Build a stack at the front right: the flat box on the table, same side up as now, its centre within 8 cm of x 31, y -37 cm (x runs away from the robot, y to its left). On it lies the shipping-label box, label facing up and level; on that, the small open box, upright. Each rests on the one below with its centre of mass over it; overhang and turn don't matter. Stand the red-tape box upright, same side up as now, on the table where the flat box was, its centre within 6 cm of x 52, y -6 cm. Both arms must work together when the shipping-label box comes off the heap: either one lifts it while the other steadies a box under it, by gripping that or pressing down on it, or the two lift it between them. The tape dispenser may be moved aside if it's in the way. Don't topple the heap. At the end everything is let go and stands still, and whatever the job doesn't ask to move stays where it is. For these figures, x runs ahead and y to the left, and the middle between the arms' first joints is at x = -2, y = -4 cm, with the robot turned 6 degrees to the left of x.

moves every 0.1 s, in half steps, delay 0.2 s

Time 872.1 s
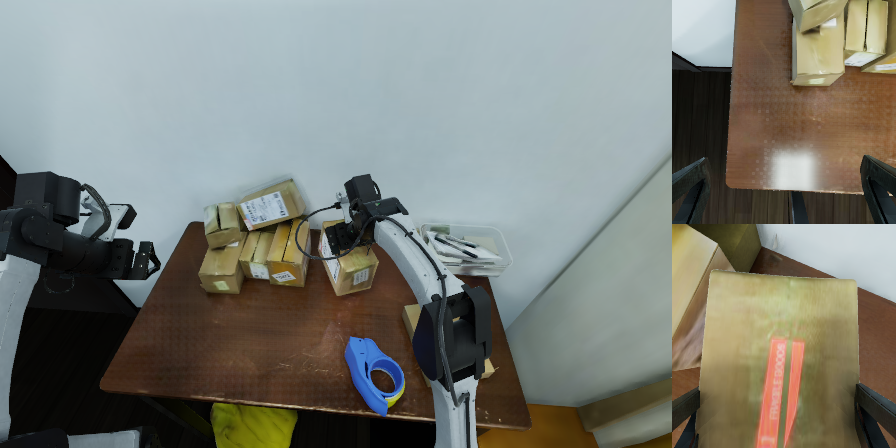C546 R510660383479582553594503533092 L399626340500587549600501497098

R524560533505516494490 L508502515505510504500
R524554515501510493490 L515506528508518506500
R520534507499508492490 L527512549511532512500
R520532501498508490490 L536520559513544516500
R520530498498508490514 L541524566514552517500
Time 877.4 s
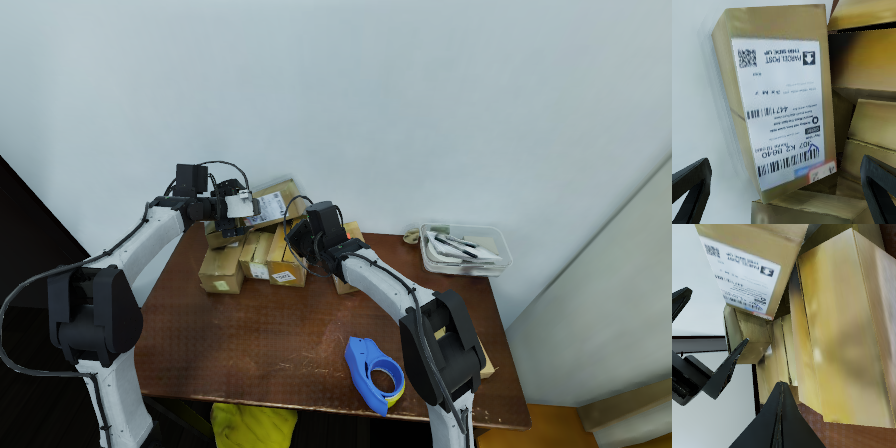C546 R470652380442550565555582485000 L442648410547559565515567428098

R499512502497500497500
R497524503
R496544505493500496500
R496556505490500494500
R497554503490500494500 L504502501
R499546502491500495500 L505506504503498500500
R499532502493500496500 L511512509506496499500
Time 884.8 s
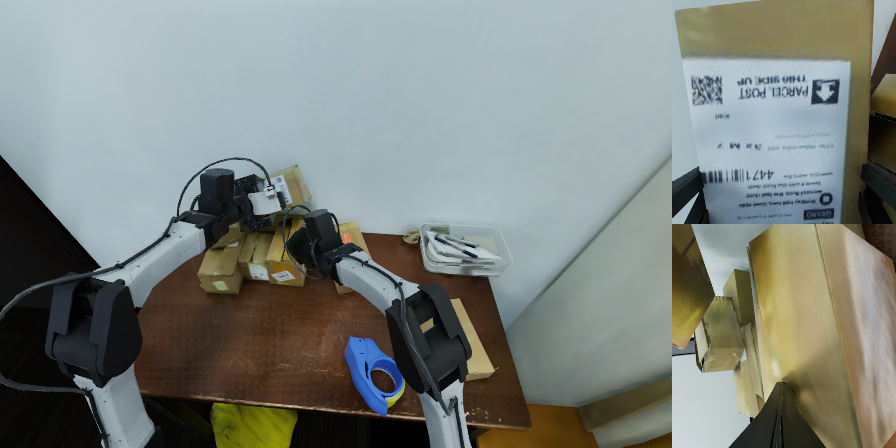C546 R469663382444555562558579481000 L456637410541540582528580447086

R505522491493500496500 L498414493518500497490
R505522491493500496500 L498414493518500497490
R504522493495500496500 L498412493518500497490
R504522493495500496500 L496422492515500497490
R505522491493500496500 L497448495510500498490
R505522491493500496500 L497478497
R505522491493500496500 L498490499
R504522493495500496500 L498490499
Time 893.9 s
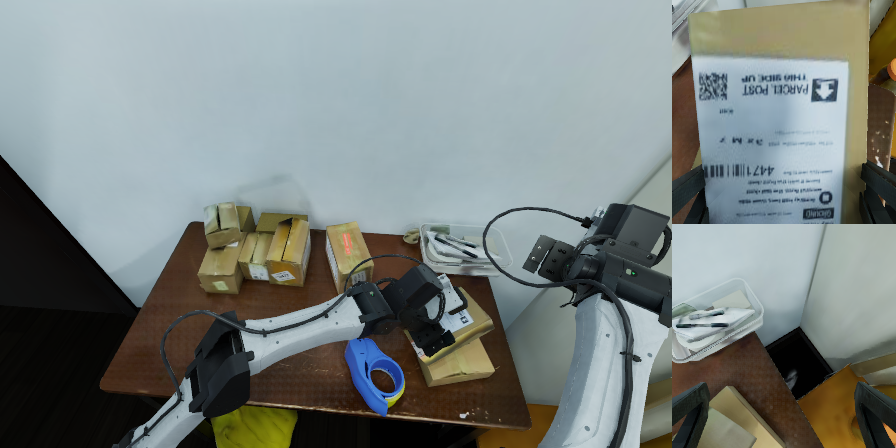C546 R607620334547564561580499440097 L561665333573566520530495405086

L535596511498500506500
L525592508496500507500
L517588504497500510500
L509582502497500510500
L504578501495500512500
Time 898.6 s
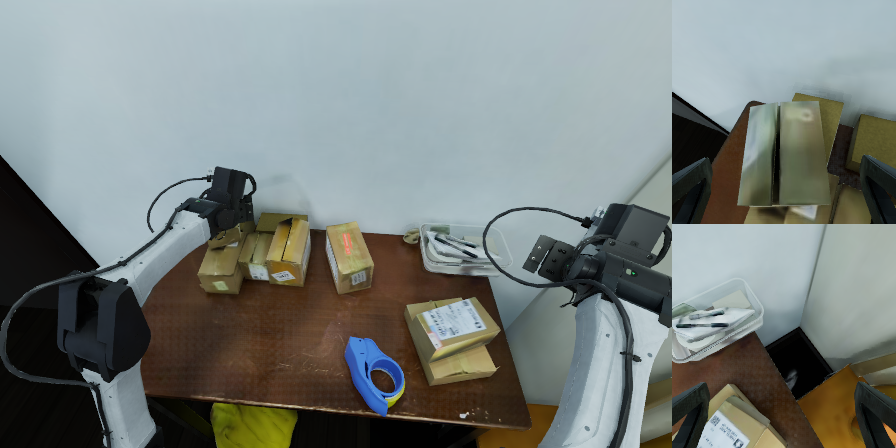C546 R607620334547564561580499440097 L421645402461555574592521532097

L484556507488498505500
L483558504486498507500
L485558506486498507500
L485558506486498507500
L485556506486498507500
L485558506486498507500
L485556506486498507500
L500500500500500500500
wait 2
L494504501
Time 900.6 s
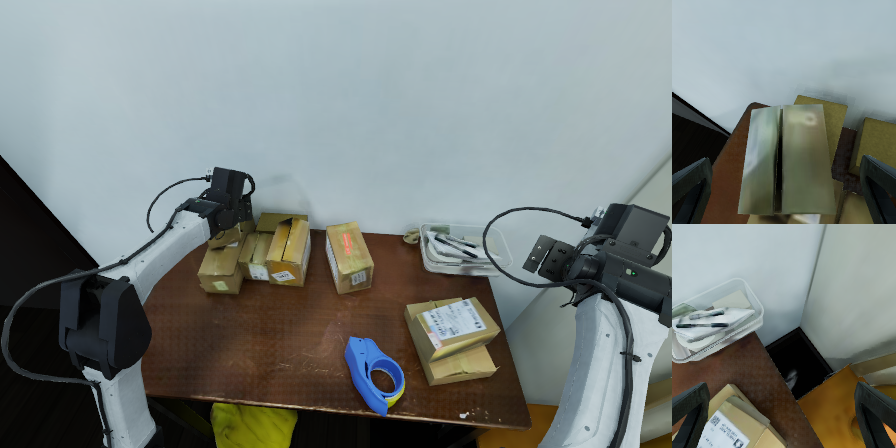C546 R607620334547564561580499440097 L419647403460554574592522533097

L462604502481500507500
L464594499483500504500
L468592494482500503500
L478598492480502502500
L481600492480500502500
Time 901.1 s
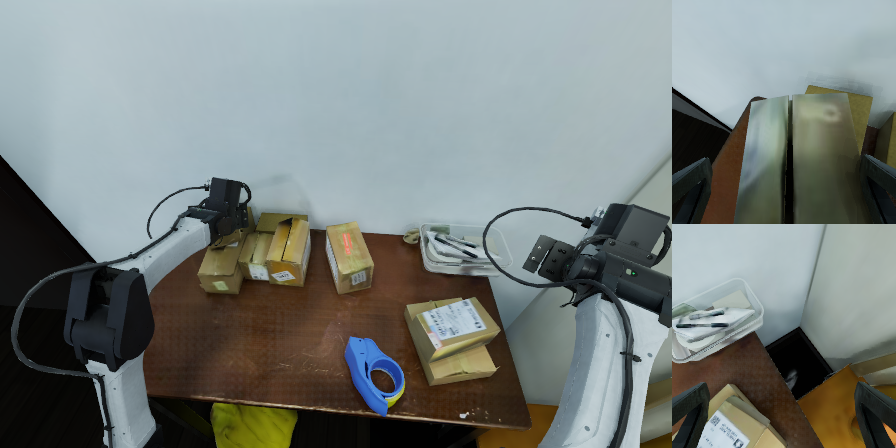C546 R607620334547564561580499440097 L414655405458555572591524534097

L479606490483500499500
L479612490483500496500
L477618486483498486500
L477624484483498480500
L477624481481498479500
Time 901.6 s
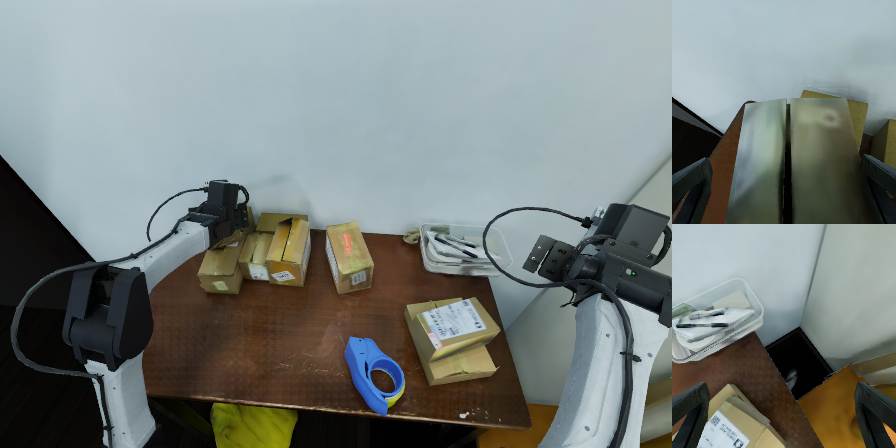C546 R607620334547564561580499440097 L414657408462553576592518534097

L477626478479498482500
L476620475476498491460
L478612474474498497460
L484592482480498499460
L484590482479498500460
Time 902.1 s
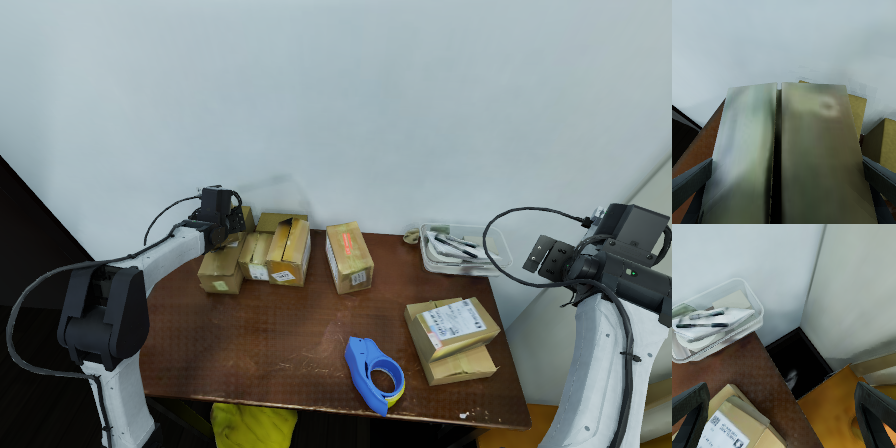C546 R607620334547564561580499440097 L413663408468555577594506534089

L485590480479498500460
L494556485486500498490
L503524487491502498490
L503504487491502498490
L502488486491502498490
L503462484494502498490
L504436485
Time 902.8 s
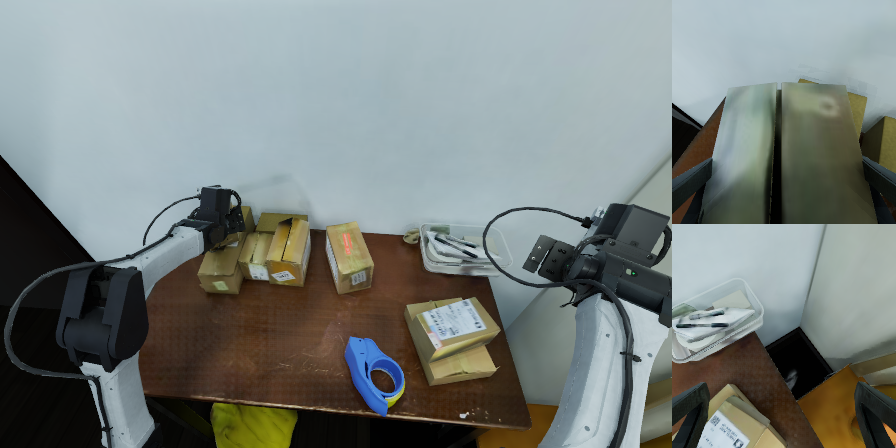C546 R607620334547564561580499440097 L413662407469557576594507534089

L507404482504500495490
L508384481508500494490
L511392481509500492490
L514408483506500492490
L515446489502500494490
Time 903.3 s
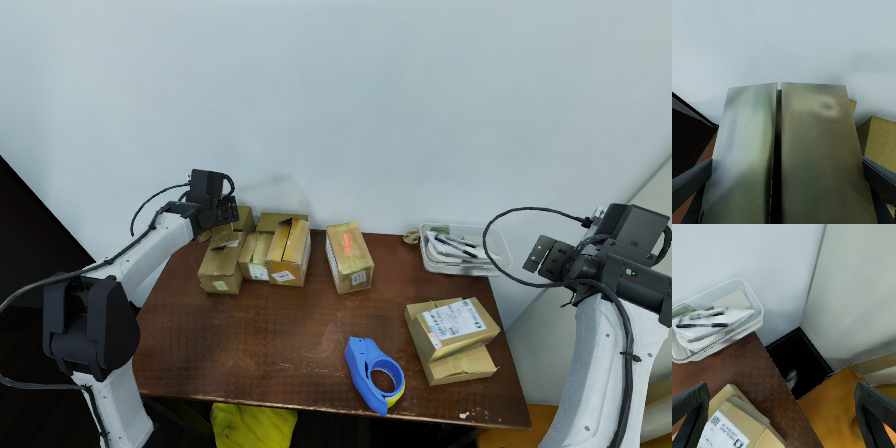C546 R607620334547564561580499440097 L413647402469560574594507534089

L514470493
L511492496
L508500499
L507502501
L506504499
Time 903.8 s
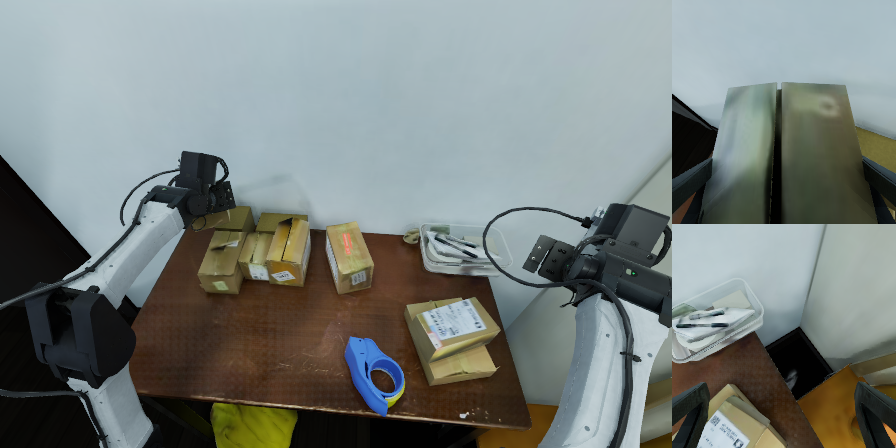C546 R607620334547564561580499440097 L414636400470559575594504534089

L506506499
L506506499
L506506499
L506506499
L506506499
L506506499
L503506500
L500506500
L500504500
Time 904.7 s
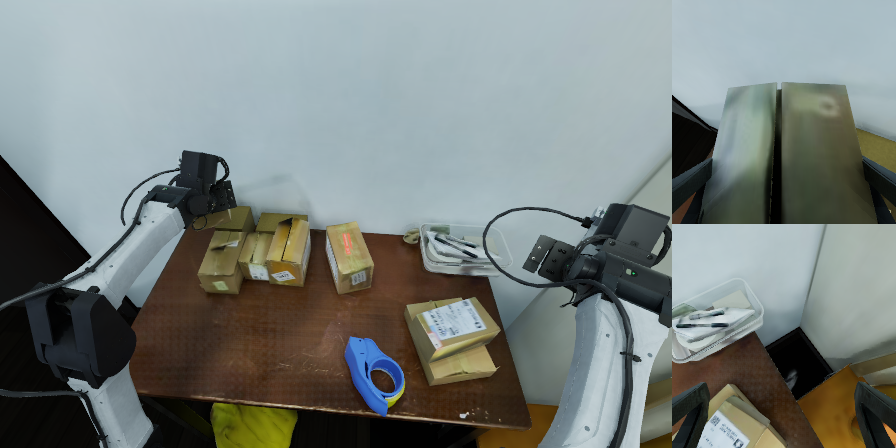C546 R607620334547564561580499440097 L415636400471559576594503534089

L500504500
L509504495500504500490
L519502490500506500490
L547502474499516502490
L569504461499522502490
L603506443497534500490
L625508432496542502490
L645508420497550503490
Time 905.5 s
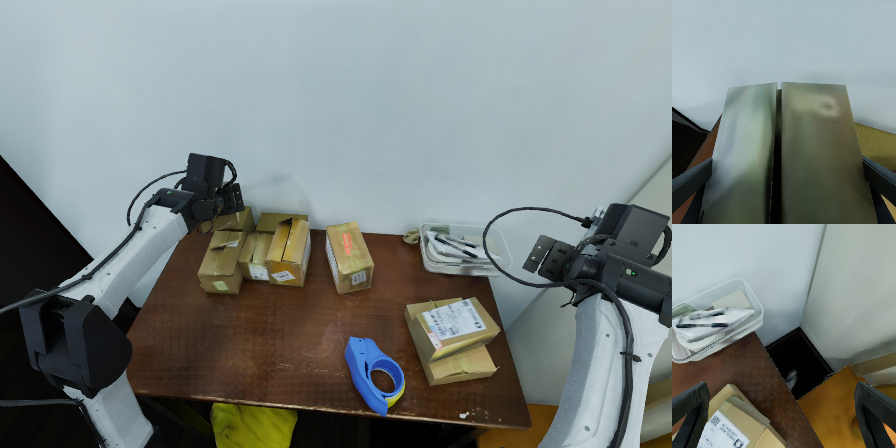C546 R607620334547564561580499440097 L424635396478559578597502526089

L654508415497554503490
L658510414496554505490
L658510414496554505490
L657516412495556506490
L655522411495556506490
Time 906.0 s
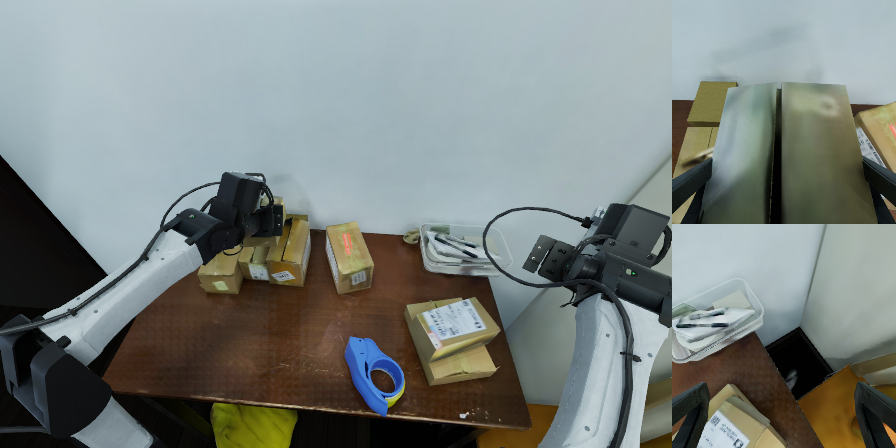C546 R607620334547564561580499440097 L457631380507558581600500491089

L657524412496556507490
L660526412498556506490
L665528419498556506490
L671532427499558504490
L676538430501558506490
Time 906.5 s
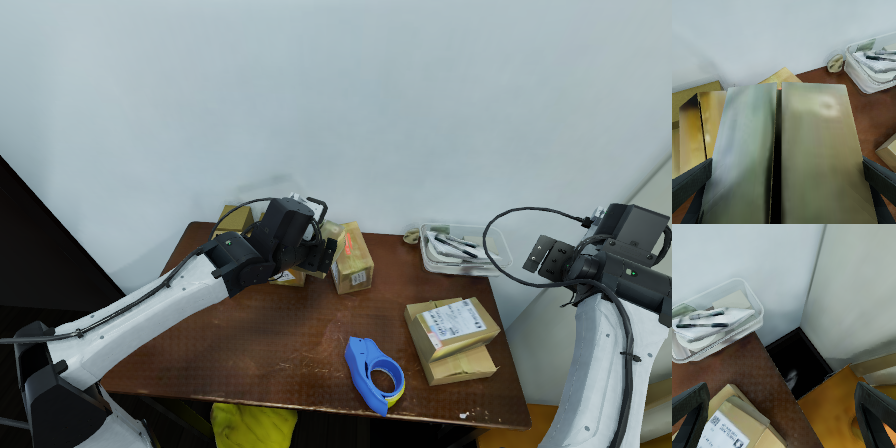C546 R607620334547564561580499440097 L491631361537558572589500454089

L677542426501560506490
L676542423501560506490
L676540423501562506490
L660540430502556504490
L640544435501552506490
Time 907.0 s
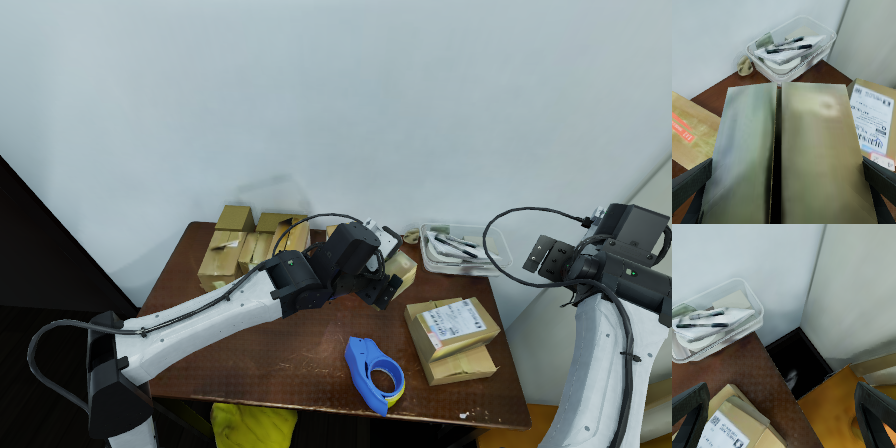C546 R607620334547564561580499440097 L528633345562558553565500424089

L618564450499542507490
L608580465501536506490
L582602483502526507490
L564612496501516508490
L547612506499510507490
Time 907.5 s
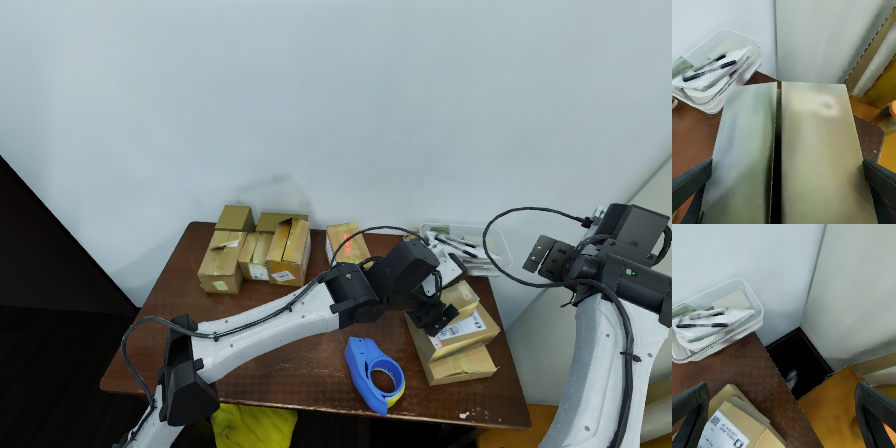C546 R607620334547564561580499440097 L555639334575557534542500409089

L541612511499506507490
L531612510499506507490
L523618506499504510490
L516614503497504513490
L512606502496504515490
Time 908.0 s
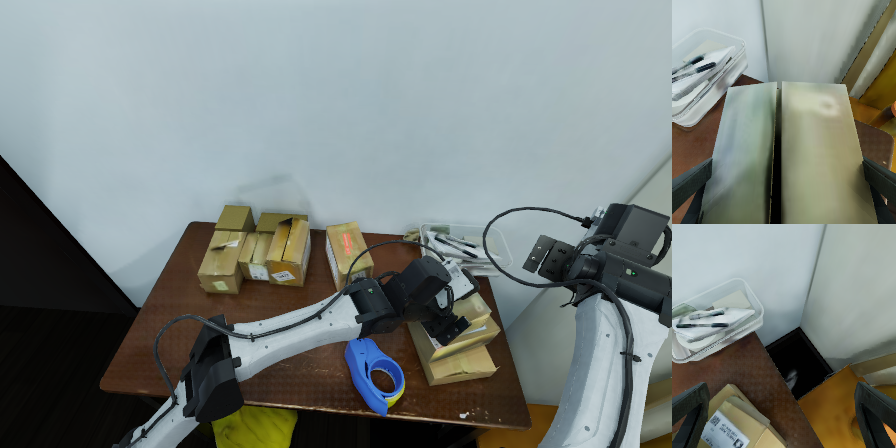C546 R607620334547564561580499440097 L564650335578554532538500407089

L507588501497504513490
L506576499498504512490
L503576500498504512514
L503576500498504512510
L501578498497504513508
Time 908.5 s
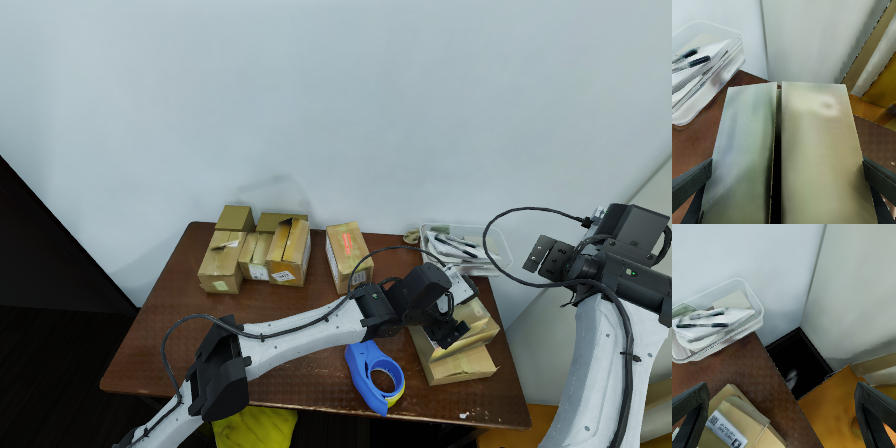C546 R607620334547564561580499440097 L565654336578555532538500407089

L501578498497504513500
L501576498497504513500
L501576498497504513500
L497566497497504513500
L495554496497504513500
L488528493497504513500
L482500490498504512500
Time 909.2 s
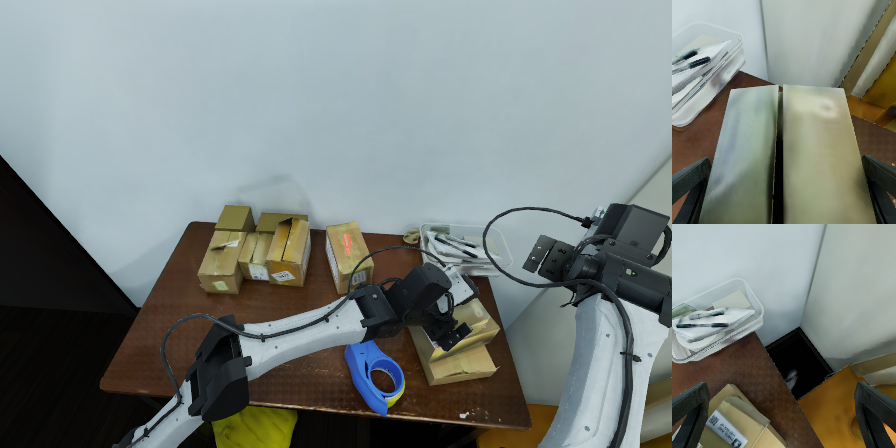C546 R607620334547564561580499440097 L565655336578554532538500407097

L478464489501504506500
L475426489
L451400480504504495500
L432380472505504494500
L418386468504504495500
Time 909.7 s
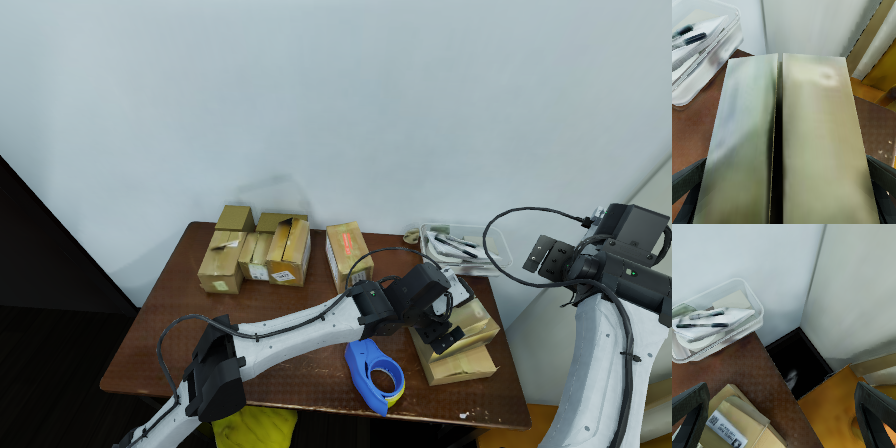C546 R607620334547564561580499440097 L560654334573562530538500407097

L413414467
L434462476501504506500
L455498486499504510500
L478524495499504510500
L489534501499504510500
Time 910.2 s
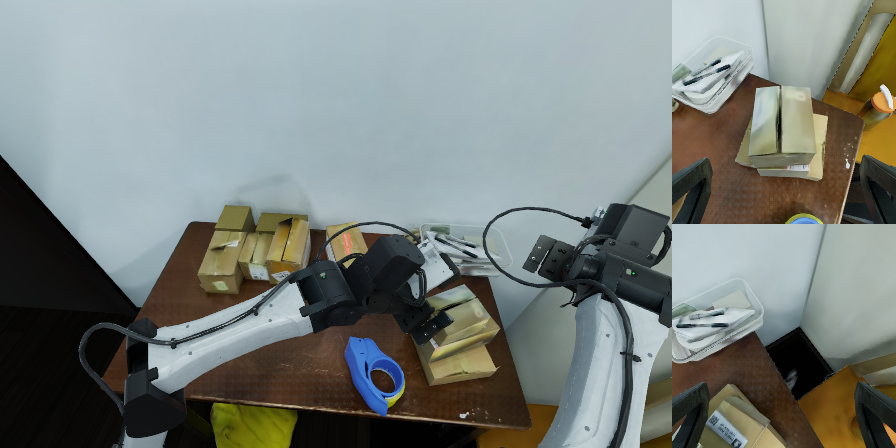C546 R607620334547564561580499440097 L546628327577556531537500407097

L493534502498502509500
L493528502499502507500
L493528502499502507500
L493528502499502507500
L495526503499502507500
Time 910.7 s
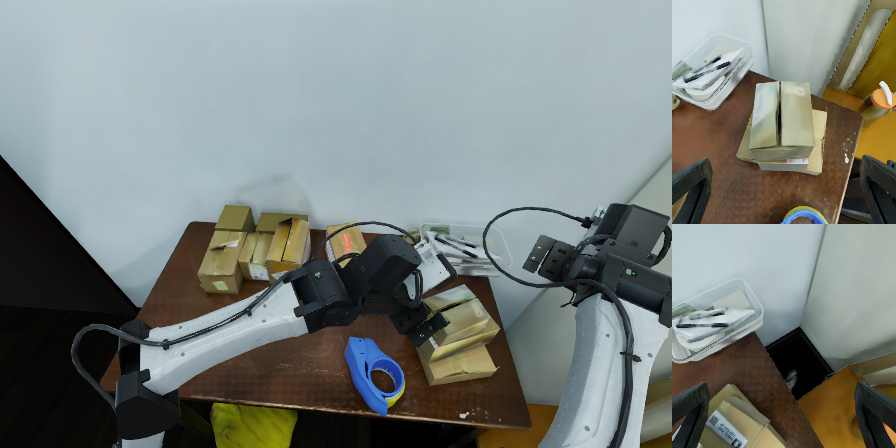C546 R607620334547564561580499440097 L544628327576557531537500407097

L493526502499502507500
L495520503
L495520503
L495518503
L495518503
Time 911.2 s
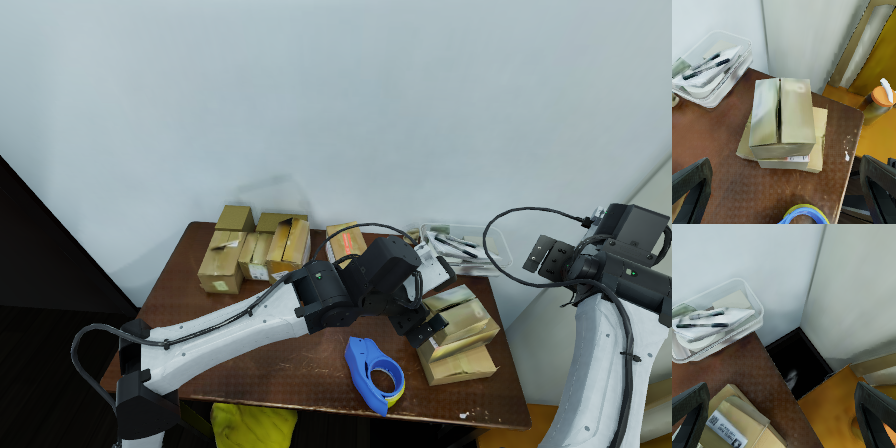C546 R607620334547564561580499440097 L544629327576558530537501407097

L495518503
L495518503
L495518503
L496514502
L499508502
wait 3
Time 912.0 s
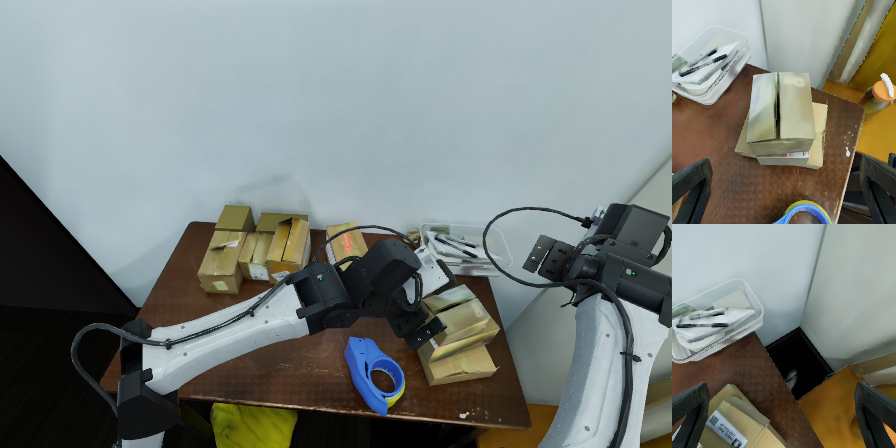C546 R607620334547564561580499440097 L544631326575559529536501407097

hold
hold
hold
hold
hold
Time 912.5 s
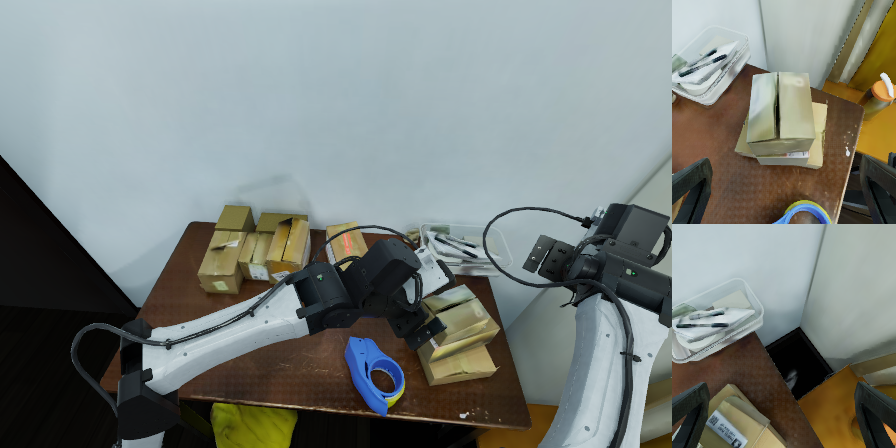C546 R607620334547564561580499440097 L544631326575559529535501407097

hold
hold
hold
hold
hold
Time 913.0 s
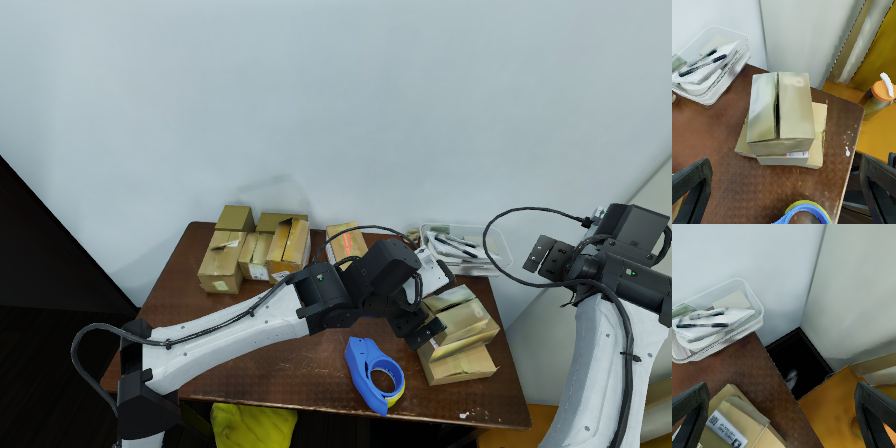C546 R607620334547564561580499440097 L544631326575559529535501406097

done
